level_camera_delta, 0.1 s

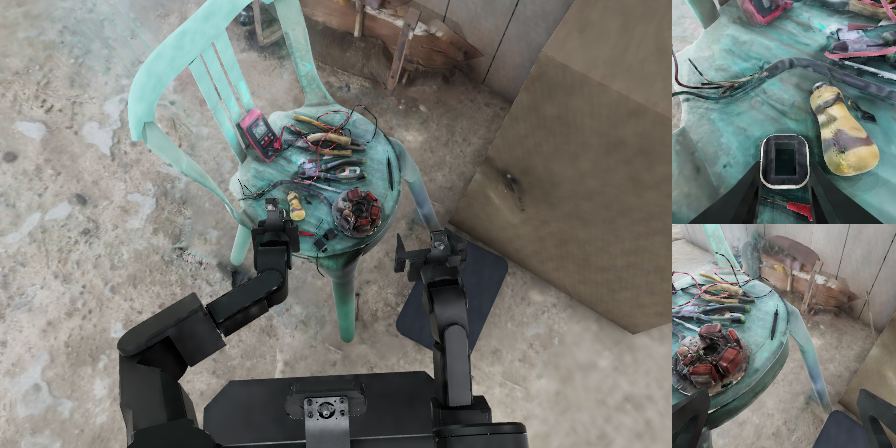R 189 1060 382, -14 37 92, 99 1 15, 99. L -128 1158 454, -3 64 77, 100 -1 5, 31. Camera 1180, 0 93 36, 100 -1 0

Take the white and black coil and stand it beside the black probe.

R490499500500488499492 L503467504504505501489
